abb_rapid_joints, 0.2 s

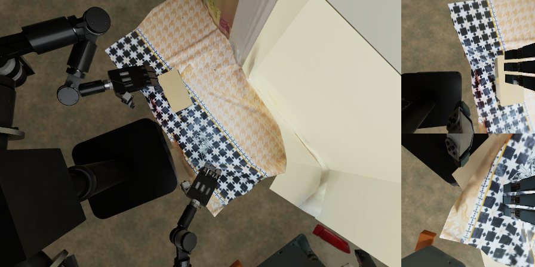R joints -53 33 21 -108 -1 36 58, 420 -214 67, -34 -24 -91, -94 6 34, 114, tips -112 -42 144, -160 -172 129, -135 -194 129, -108 -212 122. L joints -158 -61 30 135 2 -126 64, 323 285 162, -37 -9 -92, 71 62 -34, 114, tips -113 42 144, -161 173 125, -135 195 125, -108 213 118. Camera 519 -35 1200, 2 4 -100, 93 -37 0
T_ROB_R: MoveAbsJ [-53.1,32.6,20.8,-108.1,-0.9,36.3,58.3], vmax, fine, tool0;
T_ROB_R: g_MoveTo 114.0;
T_ROB_R: Set_thumb [-112.0,-41.8,143.6];
T_ROB_R: Set_index [-160.1,-171.7,129.4];
T_ROB_R: Set_middle [-135.1,-194.0,129.3];
T_ROB_R: Set_ring [-107.9,-212.1,121.7];
T_ROB_L: MoveAbsJ [-158.3,-60.6,29.7,135.2,2.1,-126.2,64.0], vmax, fine, tool0;
T_ROB_L: g_MoveTo 114.0;
T_ROB_L: Set_thumb [-113.0,41.6,143.8];
T_ROB_L: Set_index [-160.8,173.4,125.1];
T_ROB_L: Set_middle [-135.1,194.8,125.0];
T_ROB_L: Set_ring [-107.8,212.8,118.1];

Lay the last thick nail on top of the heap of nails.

T_ROB_R: MoveAbsJ [-55.4,32.9,21.7,-108.1,-3.7,36.7,60.0], vmax, fine, tool0;
T_ROB_R: Set_thumb [-112.2,-42.1,143.5];
T_ROB_R: Set_index [-159.6,-171.2,129.7];
T_ROB_R: Set_middle [-134.6,-193.5,129.6];
T_ROB_R: Set_ring [-107.5,-211.5,122.0];
T_ROB_L: MoveAbsJ [-158.4,-60.4,28.8,135.2,1.6,-125.7,64.8], vmax, fine, tool0;
T_ROB_L: Set_thumb [-112.9,41.9,143.7];
T_ROB_L: Set_index [-160.7,173.2,125.3];
T_ROB_L: Set_middle [-134.9,194.5,125.0];
T_ROB_L: Set_ring [-107.8,212.8,117.4];
